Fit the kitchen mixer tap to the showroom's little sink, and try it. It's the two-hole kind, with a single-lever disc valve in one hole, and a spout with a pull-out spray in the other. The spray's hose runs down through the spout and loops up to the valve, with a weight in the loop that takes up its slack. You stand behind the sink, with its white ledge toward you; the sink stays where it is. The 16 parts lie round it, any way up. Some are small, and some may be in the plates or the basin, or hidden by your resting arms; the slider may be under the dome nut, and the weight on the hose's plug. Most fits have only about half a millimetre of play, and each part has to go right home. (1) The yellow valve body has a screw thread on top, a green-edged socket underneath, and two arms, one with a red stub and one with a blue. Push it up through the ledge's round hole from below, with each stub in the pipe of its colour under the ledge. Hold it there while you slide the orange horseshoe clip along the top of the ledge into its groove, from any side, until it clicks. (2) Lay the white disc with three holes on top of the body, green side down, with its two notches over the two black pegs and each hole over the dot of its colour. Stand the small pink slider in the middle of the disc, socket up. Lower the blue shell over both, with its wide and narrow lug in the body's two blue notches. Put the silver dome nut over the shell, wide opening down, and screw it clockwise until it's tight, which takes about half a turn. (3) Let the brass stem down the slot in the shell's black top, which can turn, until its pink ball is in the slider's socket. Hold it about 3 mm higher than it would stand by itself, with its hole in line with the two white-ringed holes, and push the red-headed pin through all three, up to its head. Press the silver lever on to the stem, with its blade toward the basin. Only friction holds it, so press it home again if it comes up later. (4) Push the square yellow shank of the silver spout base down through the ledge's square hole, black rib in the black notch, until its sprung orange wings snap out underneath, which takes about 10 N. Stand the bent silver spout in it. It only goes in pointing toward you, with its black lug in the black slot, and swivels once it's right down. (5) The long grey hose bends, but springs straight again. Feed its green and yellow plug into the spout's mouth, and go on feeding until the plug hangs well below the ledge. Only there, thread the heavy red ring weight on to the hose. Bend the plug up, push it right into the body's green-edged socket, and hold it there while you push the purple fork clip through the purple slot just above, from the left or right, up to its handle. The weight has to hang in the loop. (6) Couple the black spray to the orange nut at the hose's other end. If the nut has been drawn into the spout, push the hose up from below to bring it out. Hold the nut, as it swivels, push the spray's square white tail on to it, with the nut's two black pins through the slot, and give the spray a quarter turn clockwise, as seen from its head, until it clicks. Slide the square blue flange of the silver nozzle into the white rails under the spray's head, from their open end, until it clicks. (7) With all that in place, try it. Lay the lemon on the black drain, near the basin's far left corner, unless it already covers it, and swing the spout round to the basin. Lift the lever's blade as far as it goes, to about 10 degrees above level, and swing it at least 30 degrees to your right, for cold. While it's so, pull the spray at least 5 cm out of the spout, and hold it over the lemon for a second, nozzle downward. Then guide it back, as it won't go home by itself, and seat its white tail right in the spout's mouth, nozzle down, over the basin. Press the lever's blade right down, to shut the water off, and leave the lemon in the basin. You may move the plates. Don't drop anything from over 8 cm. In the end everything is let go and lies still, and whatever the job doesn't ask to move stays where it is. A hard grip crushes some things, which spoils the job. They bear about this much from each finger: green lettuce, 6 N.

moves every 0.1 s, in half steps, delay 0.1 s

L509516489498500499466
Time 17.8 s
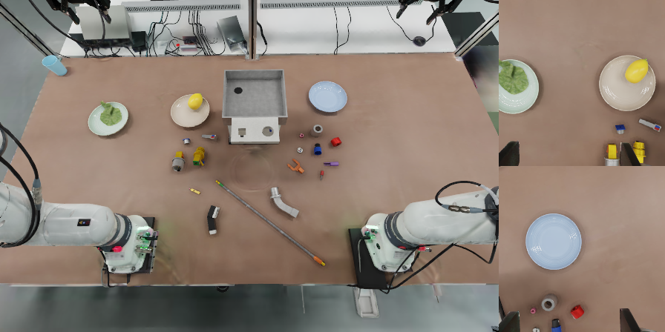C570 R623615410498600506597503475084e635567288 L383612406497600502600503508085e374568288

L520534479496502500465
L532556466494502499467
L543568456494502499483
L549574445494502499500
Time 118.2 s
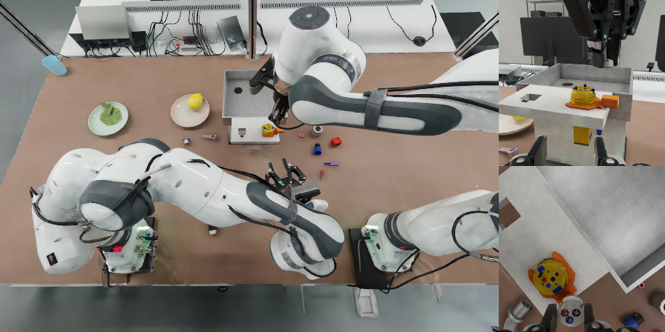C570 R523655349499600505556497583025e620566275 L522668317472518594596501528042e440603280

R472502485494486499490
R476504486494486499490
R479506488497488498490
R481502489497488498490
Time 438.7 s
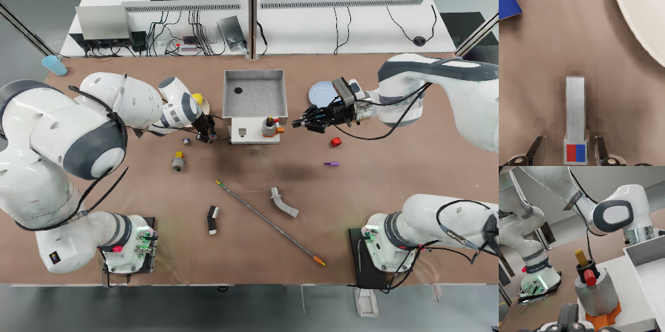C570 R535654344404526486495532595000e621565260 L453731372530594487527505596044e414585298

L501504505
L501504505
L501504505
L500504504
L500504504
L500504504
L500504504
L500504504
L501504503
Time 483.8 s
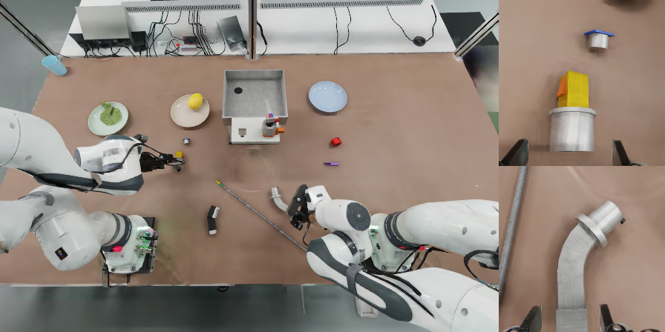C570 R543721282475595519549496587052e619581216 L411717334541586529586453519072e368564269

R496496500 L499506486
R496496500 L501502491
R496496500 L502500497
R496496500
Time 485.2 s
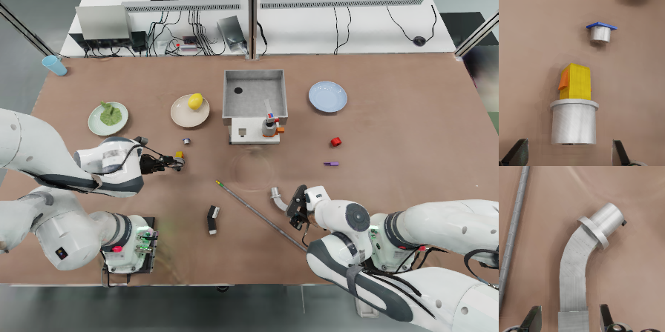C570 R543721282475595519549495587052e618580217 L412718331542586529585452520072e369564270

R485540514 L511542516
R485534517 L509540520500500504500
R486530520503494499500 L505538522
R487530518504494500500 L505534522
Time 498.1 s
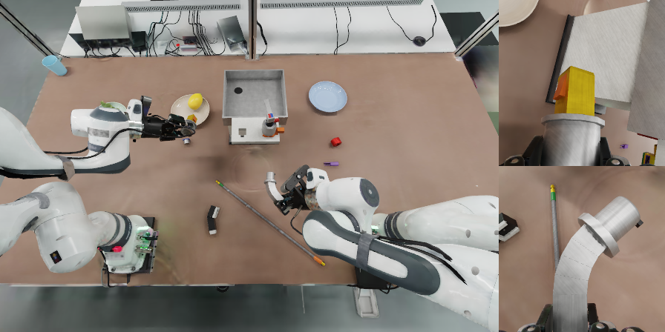C570 R525699288451587512566527570031e625574224 L440682357573562528558422522049e354566264

R477466496478522517490 L552424541491504483490
R472460497477524519490 L561416542490506482490e519496507
R478468498482520515490 L549430539492504486490e519496507
R479464499480520514490 L550432537491506488490
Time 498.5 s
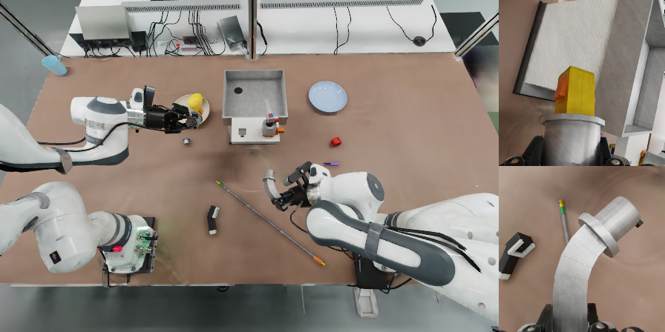C570 R522694289444583508568539562031e628573226 L448672360580555522550417525049e354566264

R478462501479522515490 L553434532488508488490
R477454503477524519490 L562430533484510488490
R482462503482520515490 L549446534486508492490
R481452508477524519490 L563438531479512492490
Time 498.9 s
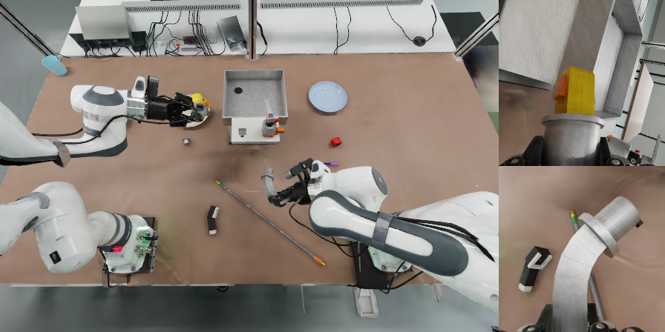C570 R518688289438578505568550553031e630572227 L456661361587547515542414527049e354566265

R478440510472530523490 L582430526472518492490
R475428515467532527490 L596424518464524495490
R475422518465534528490 L603426515460528497490
R476424521462534528490 L598442508457530505490
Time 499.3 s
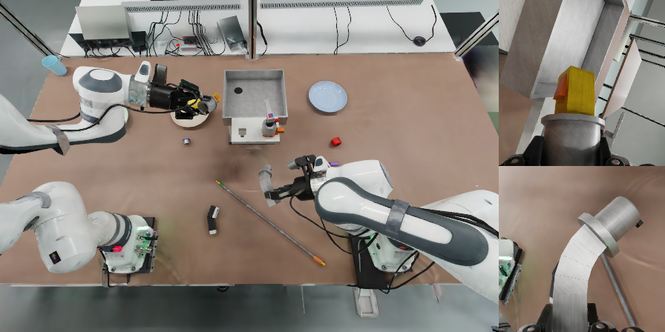C570 R514679291429571503566565538031e633573226 L466647359592539499537414536049e357566267

R479426523460534527490 L594456503457530509490
R485430526459532529490 L584472499459530517490
R487432529457532528490 L578480495459530522490
R489436533457532525490e519494511 L570492493459530529490
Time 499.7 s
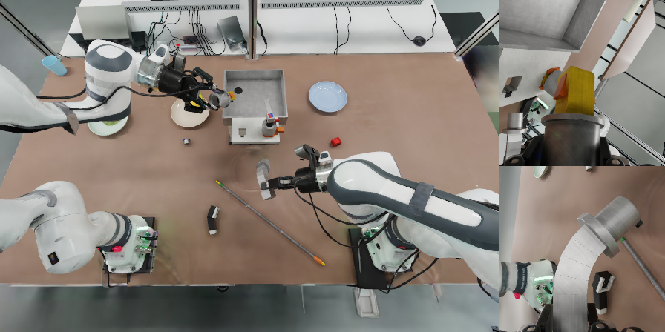C570 R510667294419558502557580516031e637573225 L478636354591534476542423548049e366565273

R493440535455532524490 L563500491459528534490
R496444537453530523490 L554512492463528538490
R498446538453530523490 L549522492465526542490
R499450544453530523490 L543532495467526548490
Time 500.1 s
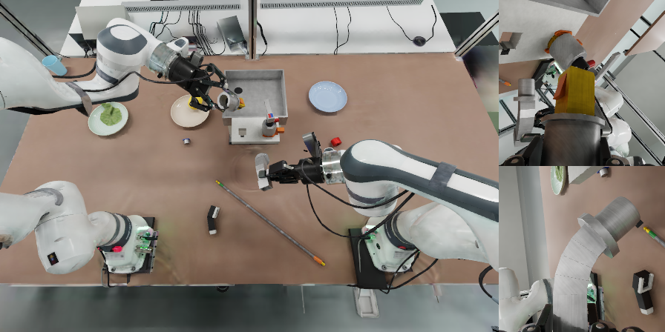C570 R508655299411545503545589493031e639572227 L485632348582535455557438555049e377566279

R502454548453530523490 L537538497467524550490
R503458549451530524490 L532546501470522554490
R506462552451528524490 L529554506472520555490
R508470554453526521490 L524560510477516554490
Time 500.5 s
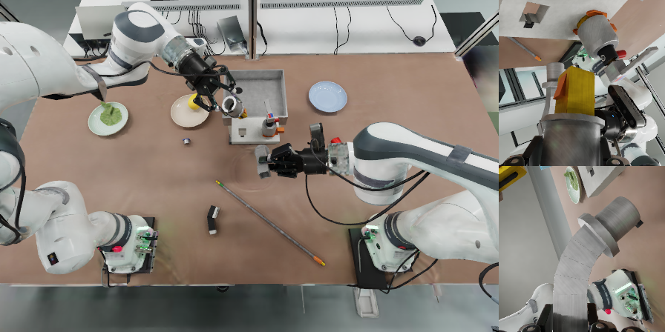C570 R507647305406533506530591473031e640572228 L488632344570539440571457556049e386568284

R510478553454526519490 L521564515481514551490
R511490548457522514490 L519566519486512547490
R509500543462518510490 L517566522489510542490
R509508536468516507490 L516566524492508537490
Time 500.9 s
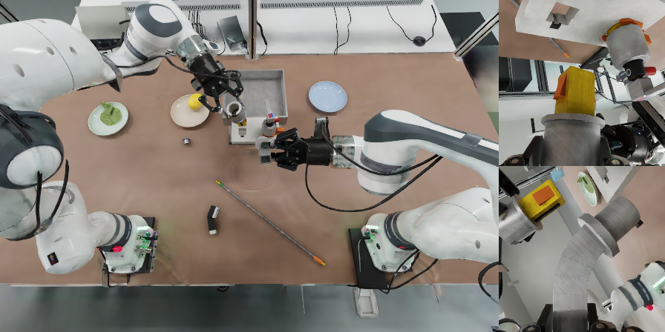C570 R508638313403521512513587453031e641571229 L490637342556544430582480553049e397572289

R507514532472514504490 L514566523494506534490
R505522522477510500490 L511556521496504526490e540534538
R505526519478508498490 L509552520496504523490e533530534
R505526519478508498490 L509548517498502520490
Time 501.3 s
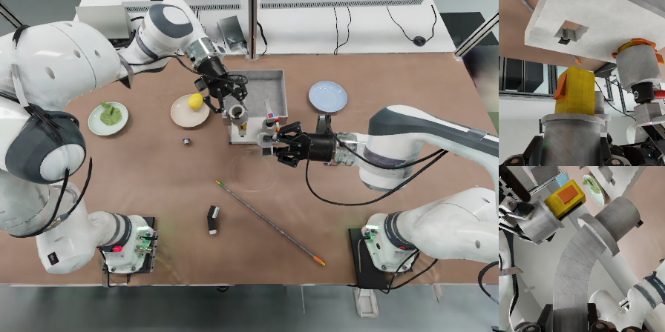C570 R508635316403517515506584446031e641571230 L492642343550547427585489552049e402576292

R503528518480506498490 L507544516497502517490
R503528518480506498490 L507544516497502517490
R503530518480506498490 L510546515497502517490
R501530517480506498490 L510546515499502518490
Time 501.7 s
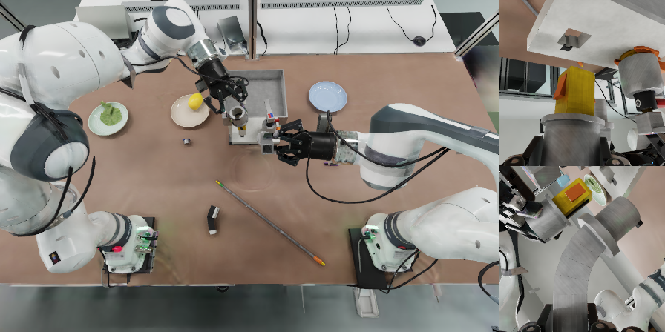C570 R509634318403516516504582443031e641571230 L491644343549547427585492552049e403576294

R501532517483506497490 L511546513499504518490
R502534515483506497490 L511542513498504515490
R502534515483506497490 L509540512498502515490
R502536515484504495490 L508540514498502515490
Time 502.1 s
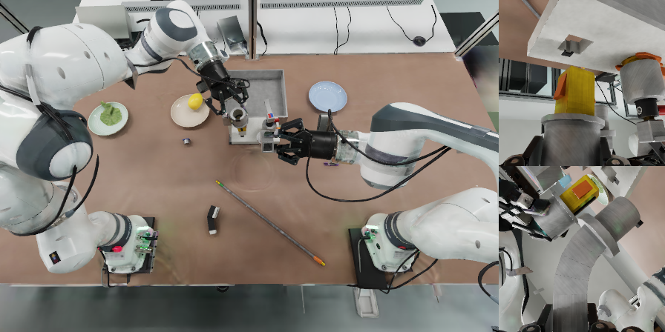C570 R509633318402514517502581442031e641571230 L492646343548547426585493551049e404577294

R502536515484504495490 L508538514498502515490
R502538513484504495490 L508536514498502515490
R502538513485504493490 L508534514498502515490
R502540513485504493490 L508532514499502513490
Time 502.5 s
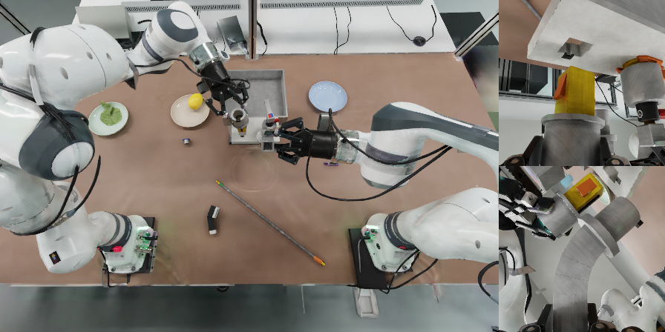C570 R509633319402514517501581441031e642571230 L492646343548548426585494551049e404577294

R502540513485504493490e490486532 L506532513499502513490
R502540513485504493490 L506532513499502513490
R500540512485504493490 L506532513499502513490
R499542509485504493490 L506532513499502513490
R499544509486504492490 L506532513499502513490
R499544509486502492490 L507528511498502511490
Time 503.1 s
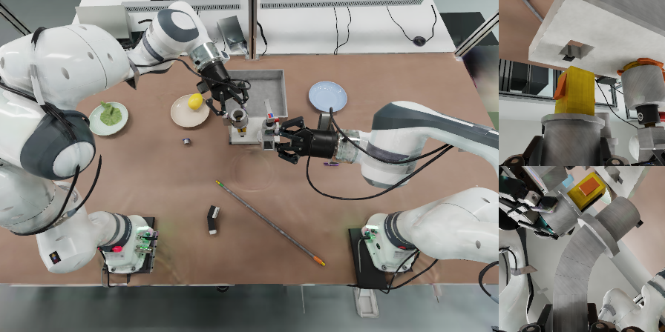C570 R509632319402513517500581441031e642571230 L492647344547548426586495551049e404578295

R499544509486502492490 L508522510499502509490
R499544509486502492490 L505512508
R499544509486502492490 L501502503
R499544509486502492490
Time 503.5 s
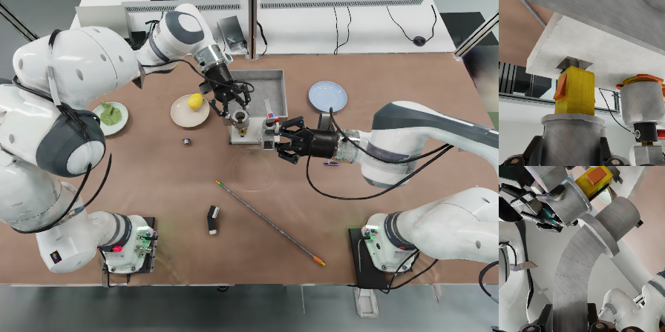C570 R509632319402513517500581441031e642571230 L493651345545550426586499551049e407580297

R499544509486502492490 L497496501
R500542507486502492490
R500532504491502492490
R499516502494502494490
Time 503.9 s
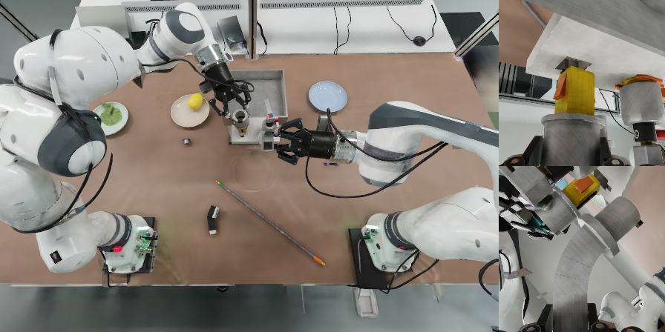C570 R509637320403515517501578437031e641570233 L493651345544550426586499551049e407580297

R497504501
hold
R497494501
R499496502
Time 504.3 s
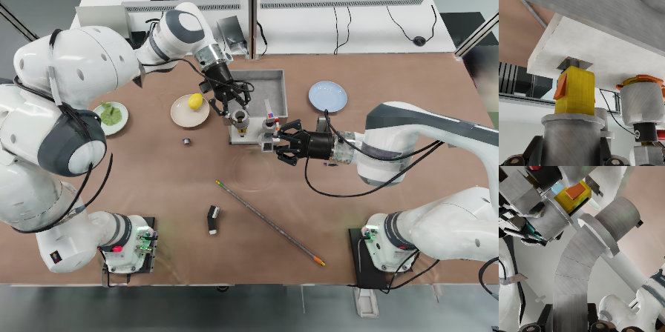C570 R509638320403517517502577436031e640569234 L493651345544550426586499551049e407580297

hold
hold
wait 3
R499496497
hold
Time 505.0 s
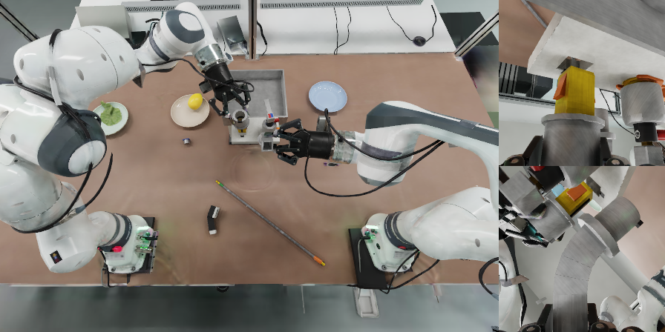C570 R509638321403517518501576436031e640569234 L493651345544550426586499551049e407580297

hold
hold
hold
L501502498
L502506497500500504490
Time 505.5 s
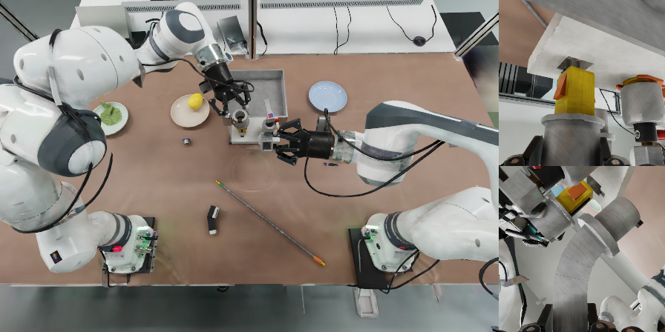C570 R509638320403517518502576435031e640569234 L493651345544550426586499551049e407580297

L502508497499500506490
L503508495499500509490
L504508498500500507490
L503508499
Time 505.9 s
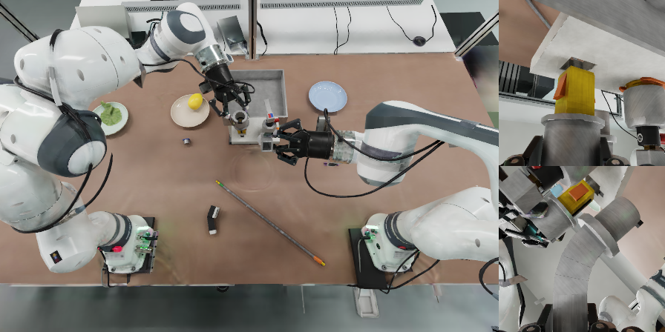C570 R509638320403518518502576435031e640569234 L493651345543551425586502551049e407580297

L504506500
L504506500
L504506500
L504506500
L504506500
L504506500
L504506500
